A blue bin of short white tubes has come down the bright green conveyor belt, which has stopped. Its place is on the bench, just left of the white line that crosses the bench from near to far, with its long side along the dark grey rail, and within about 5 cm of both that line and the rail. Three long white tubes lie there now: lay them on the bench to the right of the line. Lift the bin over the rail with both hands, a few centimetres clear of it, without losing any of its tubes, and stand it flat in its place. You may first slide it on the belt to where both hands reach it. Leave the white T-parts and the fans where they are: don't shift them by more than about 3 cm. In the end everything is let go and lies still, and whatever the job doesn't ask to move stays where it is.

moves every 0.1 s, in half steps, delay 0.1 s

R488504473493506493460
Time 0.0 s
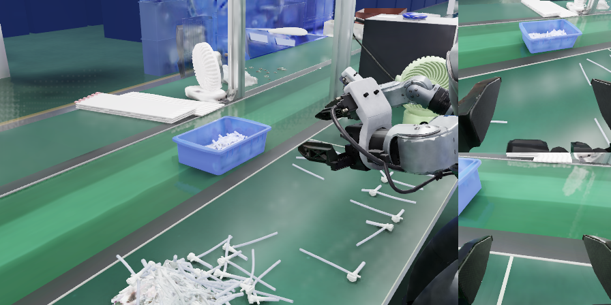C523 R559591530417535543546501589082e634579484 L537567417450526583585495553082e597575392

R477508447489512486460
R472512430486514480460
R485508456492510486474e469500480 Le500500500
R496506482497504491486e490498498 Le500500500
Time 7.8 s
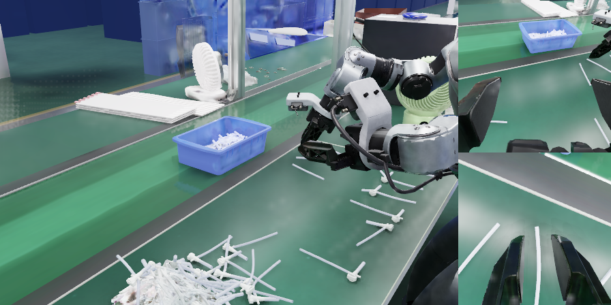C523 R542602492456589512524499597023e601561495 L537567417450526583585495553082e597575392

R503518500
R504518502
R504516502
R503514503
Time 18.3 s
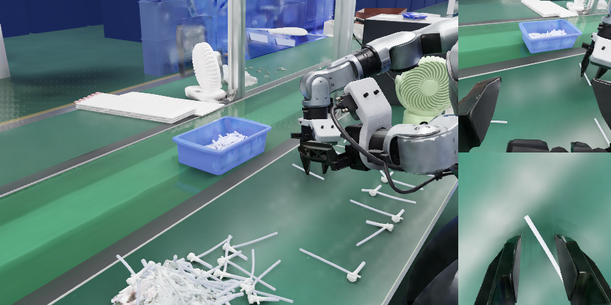C523 R546606469502598479401500489016e589544487 L537567417450526583585495553082e597575392

R503504500500498500484
R503504500501500499493
R503504500500500497493
R504504499500500497494
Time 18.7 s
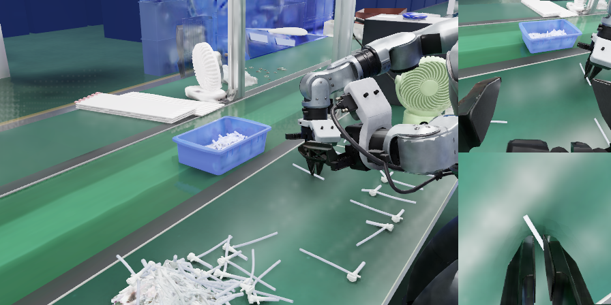C523 R546606469502598479401500489007e589543487 L537567417450526583585495553082e597575392

R504476499
R504448499
R502456493
R503478483
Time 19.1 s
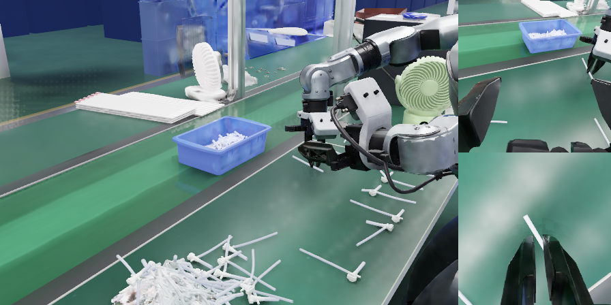C523 R546600471502598481401500489006e589541489 L537567417450526583585495553082e597575392

R502494487
R500494492
R497494494
R497494494
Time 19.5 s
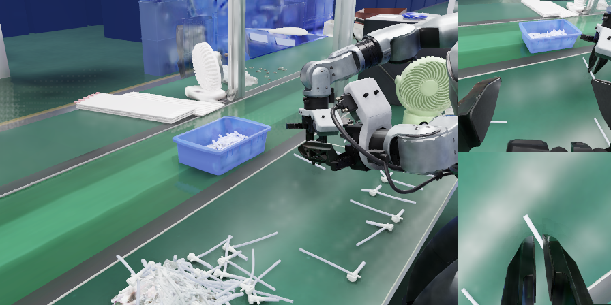C523 R547600470503598480401501489006e589540490 L537567417450526583585495553082e597575392

R499496496
hold
hold
hold
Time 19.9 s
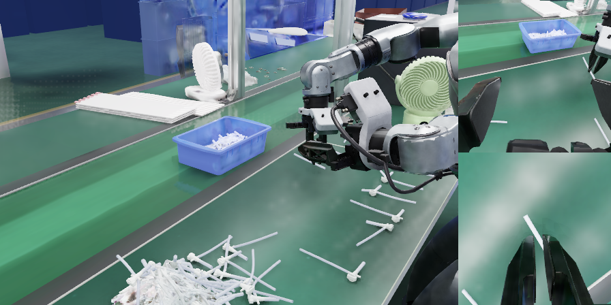C523 R546600469503598479401501489006e589539492 L537567417450526583585495553082e597575392

R512498527501510501494
R524496554501522501494
R526498547500520500494
R530502537500520497494
R532502550500524497494
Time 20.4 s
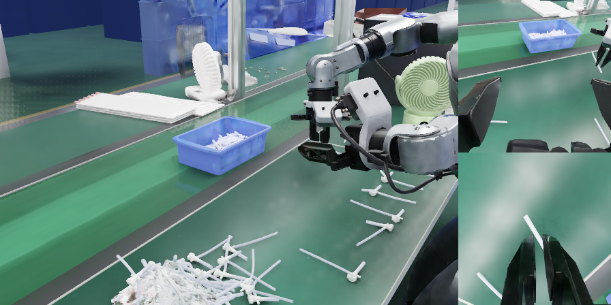C523 R550599478500598480400501501006e593538500 L537567417450526583585495553082e597575392

R530502557501526499494
R531502556500524500494
R533502557500526500494
R530500554500526500494
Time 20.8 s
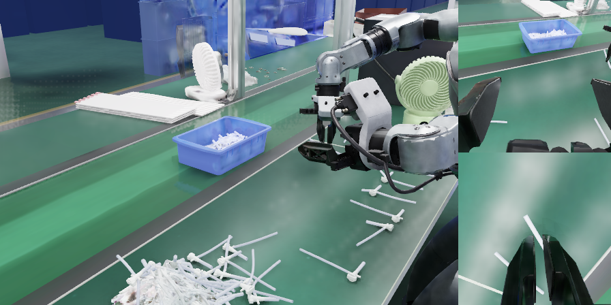C523 R557599493497598482402501521006e600536509 L537567417450526583585495553082e597575392

R529500553500524500494
R530502560500526500494
R527502557500526500494
R526502556500526500494
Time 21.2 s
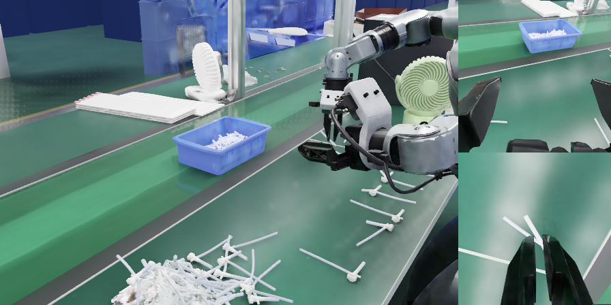C523 R562599502495599483406501535006e606535514 L537567417450526583585495553082e597575392

R528504561500528500494
R526504559501526501494
R527506557501526501494
R528510564501528501494
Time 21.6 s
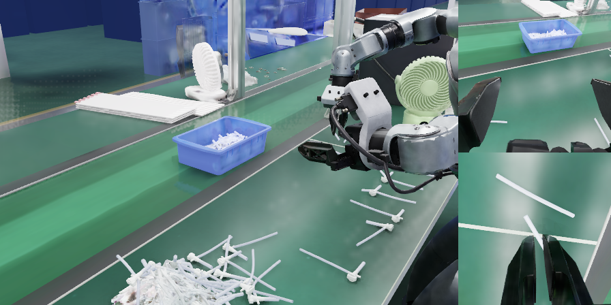C523 R567600513493599485413501550006e612535517 L537567417450526583585495553082e597575392

R527510560500524500494
R520520553499514501494
R519530546e517528503
R512528533
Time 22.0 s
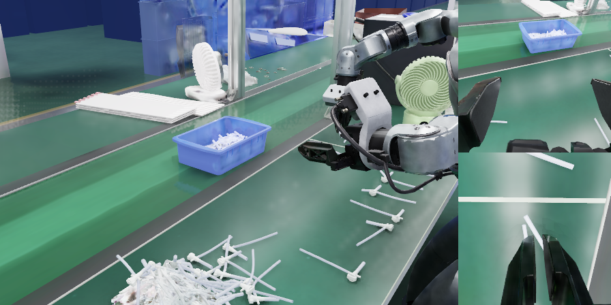C523 R571603522492598484419502559006e616537519 L537567417450526583585495553082e597575392

R504516521
R497506508504498502514
R501508504503500500510
R500492500503500500506
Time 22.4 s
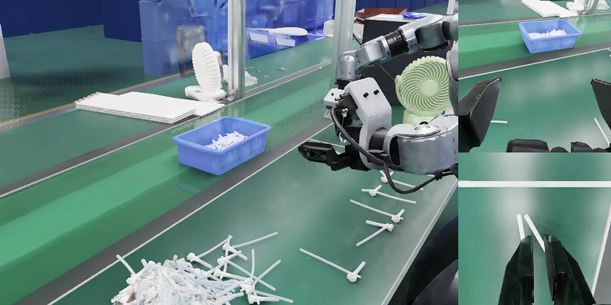C523 R572605524491598485419501559016e616539519 L537567417450526583585495553082e597575392

R500478497
R496476484501484501507
R491484473500470500507
R488490467500460500500
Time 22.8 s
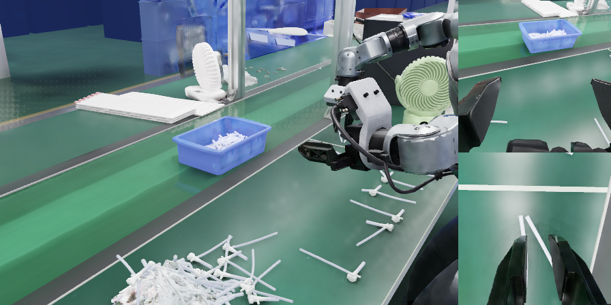C523 R571602521491598484415501553022e616537519 L537567417450526583585495553082e597575392

R491494470500456500500
R492496469500456500500
R491496467500456500500
R491496470500456500500
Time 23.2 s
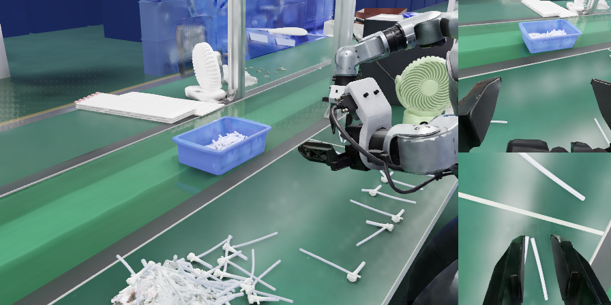C523 R568601514495598481404501529022e614537518 L537567417450526583585495553082e597575392

R491498470500456500500
R491498470500456500500
R489498471501458501500
R491500473501460501500
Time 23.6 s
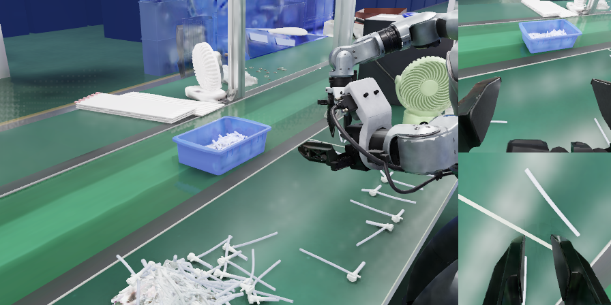C523 R566600508500598479400501503022e610537516 L537567417450526583585495553082e597575392

R492500477503466500500
R495500483501472499500
R496500493501482499500
R497500494500486500500
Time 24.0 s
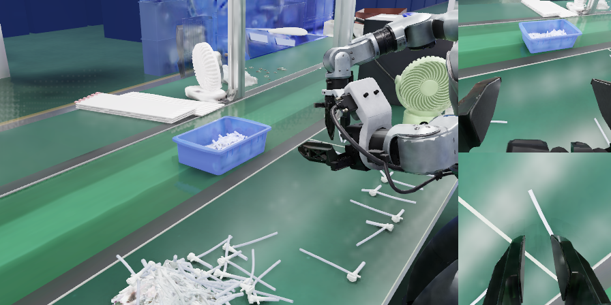C523 R565600503504598479401501485022e607538514 L537567417450526583585495553082e597575392

R496500493501484501500
R495500489501482501500
R496500487503480500500
R497500491501484499500
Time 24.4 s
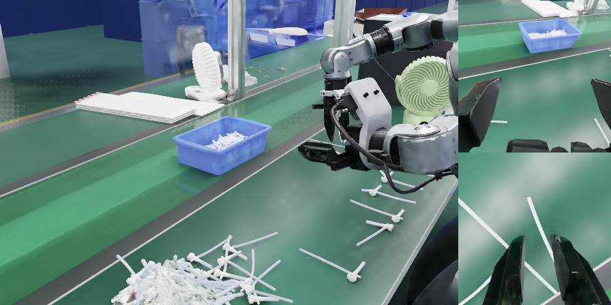C523 R564599501505598479403500475022e605538513 L537567417450526583585495553082e597575392

R500502497501490499500
hold
R501502504
hold
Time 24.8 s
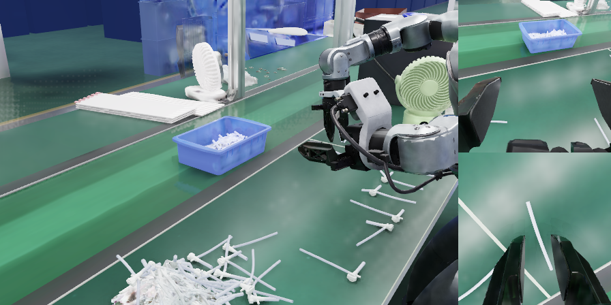C523 R563599500507598479404500472022e604538513 L537567417450526583585495553082e597575392

hold
hold
hold
hold
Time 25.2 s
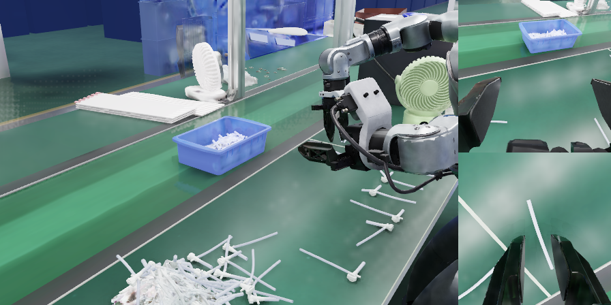C523 R563599501507598480404501471022e604539512 L537567417450526583585495553082e597575392

R503516497500500500508
R507532493500502500508
R506536494
R503528500
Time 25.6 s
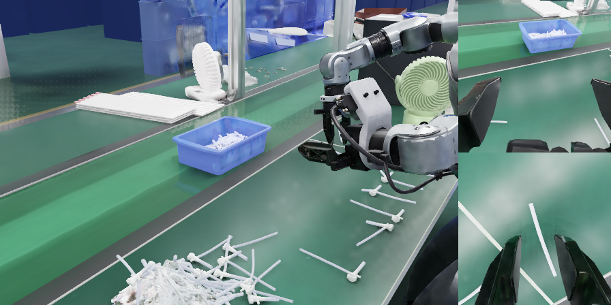C523 R565603500507598480404501472029e604540512 L537567417450526583585495553082e597575392

R500520500
R500516503
R500512500500500500470
R501506501500500500470
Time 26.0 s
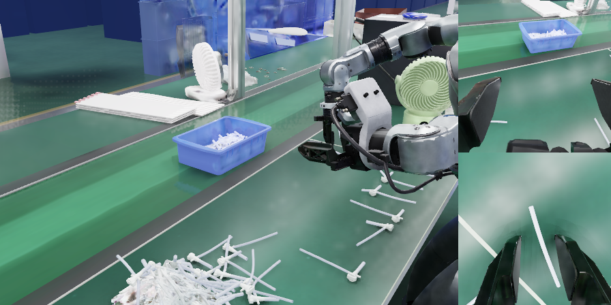C523 R564606500507598480404501472016e604542511 L537567417450526583585495553082e597575392

R503504500500500500484
R503504500500500500494
R504504502500500500494
R504504502500500500494
R504476502
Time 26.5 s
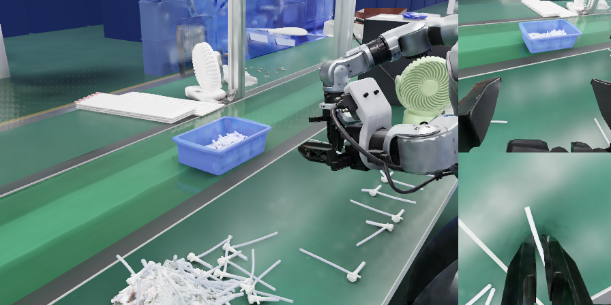C523 R564606500506598480404500471006e604541512 L537567417450526583585495553082e597575392

R504448502
R500452497
R493472487
R495490489
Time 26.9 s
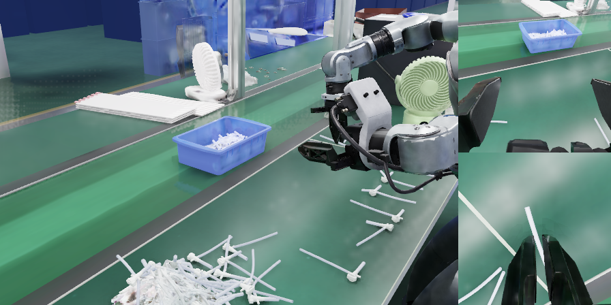C523 R565601501507598481404502471006e605538513 L537567417450526583585495553082e597575392

R493492493
R493492493
R493492493
R494492494
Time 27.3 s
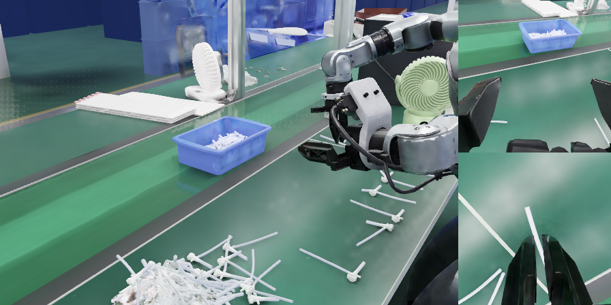C523 R565600501507598481404501472006e605538513 L537567417450526583585495553082e597575392

R497496497
hold
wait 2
R510498510503516500494
R518496519504530499494
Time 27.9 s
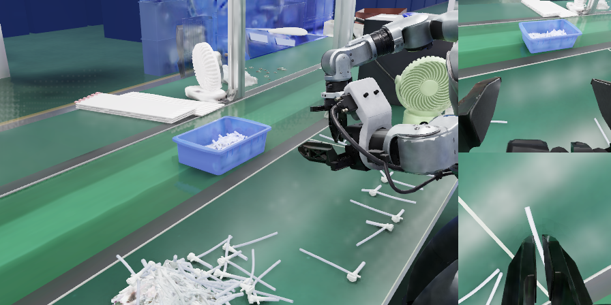C523 R565600501506598480404500473006e607537514 L537567417450526583585495553082e597575392

R526496522506540497494
R528500518506540497494
R529502519506542497494
R531502520506542497494
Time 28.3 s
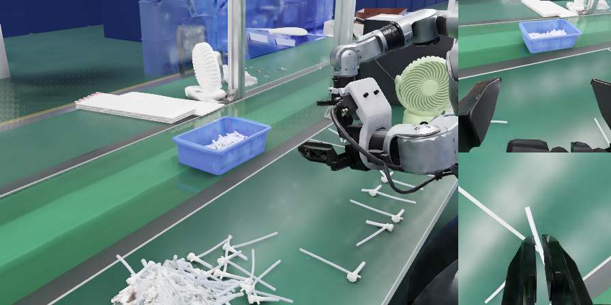C523 R570599506502599484400502498006e612535518 L537567417450526583585495553082e597575392

R529502522504542499495
R529502522506540500495
R529504522507540499495
R529504522507540499495
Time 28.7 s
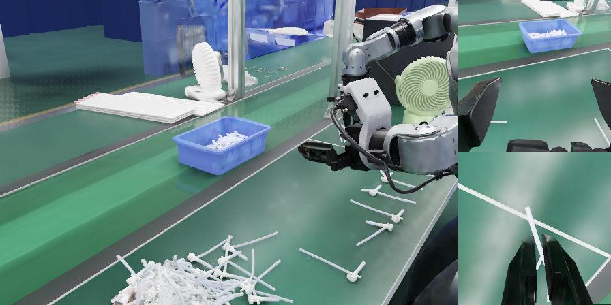C523 R575598510499599487403502523006e618534520 L537567417450526583585495553082e597575392

R529506522506542497495
R529508525506542497495
R528512523507542499495
R528514523507542499495
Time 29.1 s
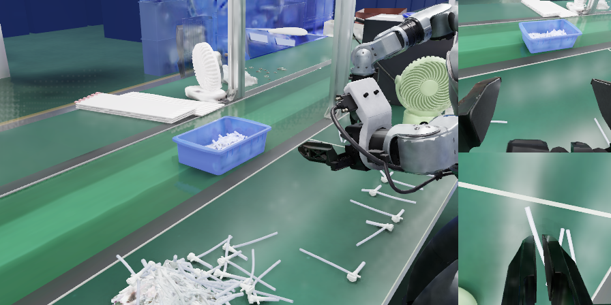C523 R580599514497600491412502547006e621534521 L537567417450526583585495553082e597575392

R525524520504534499495
R521534519504524499495
R512530513503512500495
R504522510503506500495
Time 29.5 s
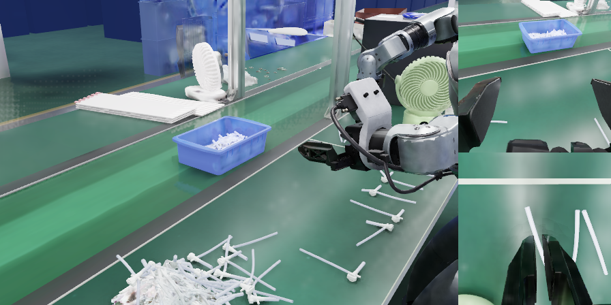C523 R584604517497600494421501561006e623536521 L537567417450526583585495553082e597575392

R501514504503502500514
R501510501501500499510
R503486503501500499507
R503464503
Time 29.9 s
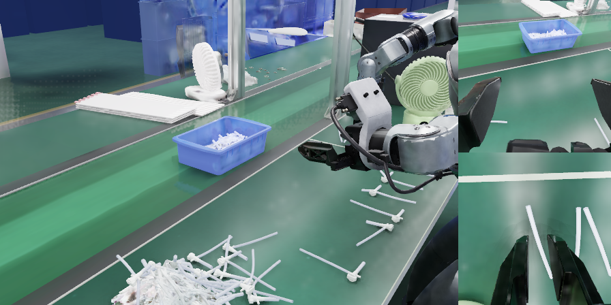C523 R583604517496600495421500562015e623536521 L537567417450526583585495553082e597575392

R476460507501510504527
R446468507500520511527
R432476513500526514516
R429474521502532517500
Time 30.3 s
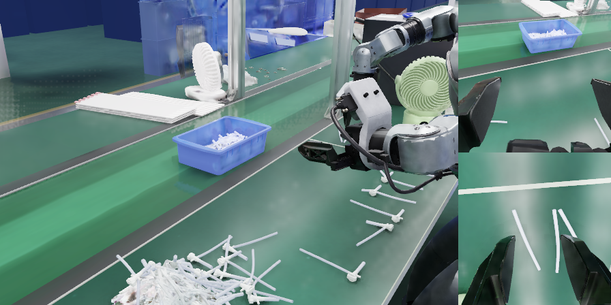C523 R574597518490599495428496569042e619534520 L537567417450526583585495553082e597575392

R425472522501536518500
R444480520501528516500
R447480520500532517500
R442478520500536520500
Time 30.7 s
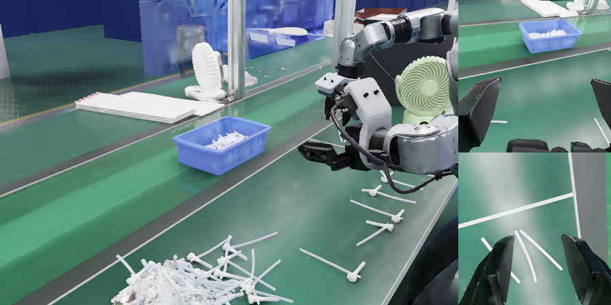C523 R565594521481598498440490580042e614535518 L537567417450526583585495553082e597575392

R437478519498540524500
R439476523499542525500
R446480522497542525500
R453484517495542524500
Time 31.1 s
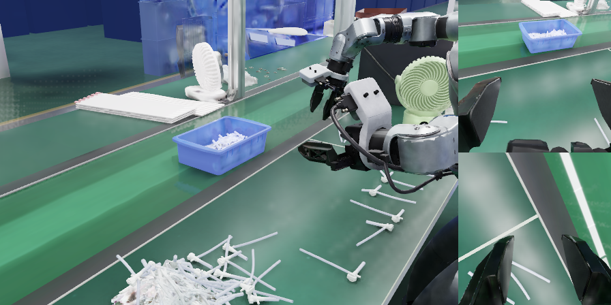C523 R553590523466594502463484591042e610538516 L537567417450526583585495553082e597575392

R459486518497542525500
R462486515497542525500
R464486515495540527500
R467486515495540527500
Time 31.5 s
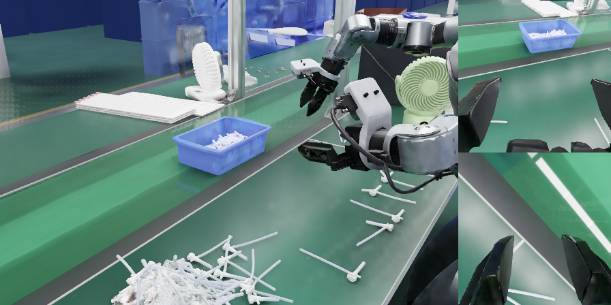C523 R546588525453588510489483598042e607543514 L537567417450526583585495553082e597575392

R471488514497540528500e495544480
R473488512498540527500e495548477
R474484516499540528500
R478480521502538528500
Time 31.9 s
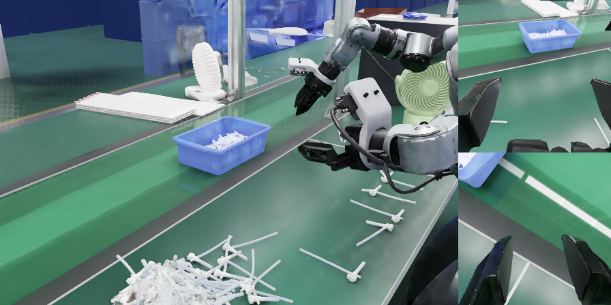C523 R541588525443580518515488598042e607550510 L537567417450526583585495553082e597575392

R487486515502524520500
R487488512502524520500
R484490510502530523500
R484490507499536528500
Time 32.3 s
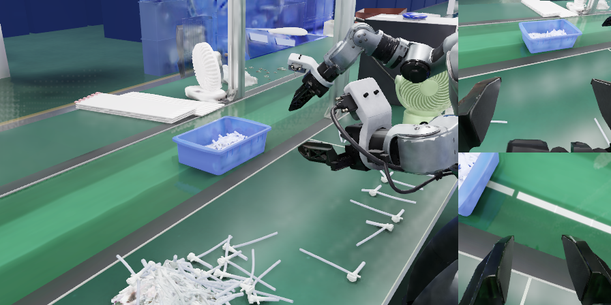C523 R539587526438574527533493594042e607556506 L537567417450526583585495553082e597575392

R487486515504538530500
R488484517504538530500
R488486514505538531500
R493486510505526520500
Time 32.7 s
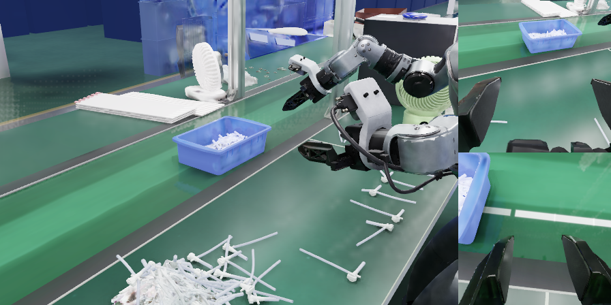C523 R537587527434563541554502584042e607562500 L537567417450526583585495553082e597575392

R496486507507512510500
R497488503507502504500
R494492497506498503500
R496494496
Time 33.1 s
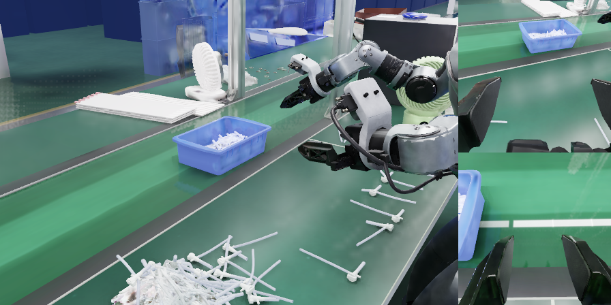C523 R537586529434560546559504580042e607564498 L537567417450526583585495553082e597575392

R497496497
R497496497
hold
hold
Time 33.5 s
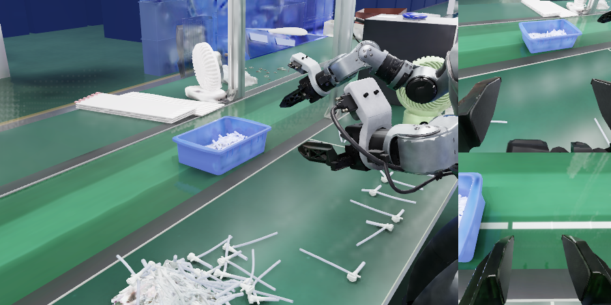C523 R537585528434559546559502581042e607564498 L537567417450526583585495553082e597576392

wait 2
L497500503e499500501
L489500508506500500500e491502503
L474500516511498500500e481506507
L460502527517498498500e471508511
